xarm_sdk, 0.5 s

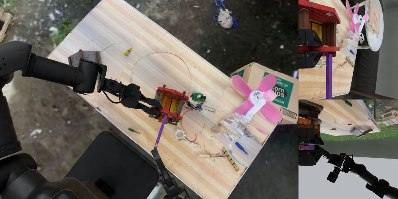R 287 -84 188, 43 90 0, 0 0 100, 11. L 444 16 183, 29 -82 -50, -94 -33 0, 12. Camera 342 -12 985, 14 11 -98, 62 -78 0
right.set_servo_cartesian([286.9, -84.5, 188.1, 90.1, 0.2, 154.5])
right.set_gripper_position(89)
left.set_servo_cartesian([444.4, 16.0, 182.6, -179.8, -60.0, -70.7])
left.set_gripper_position(95)

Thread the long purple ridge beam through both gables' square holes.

right.set_servo_cartesian([291.8, -82.6, 187.7, 90.1, 0.2, 154.5])
right.set_gripper_position(0)
left.set_servo_cartesian([444.4, 16.0, 182.6, -179.8, -59.8, -70.8])
left.set_gripper_position(0)
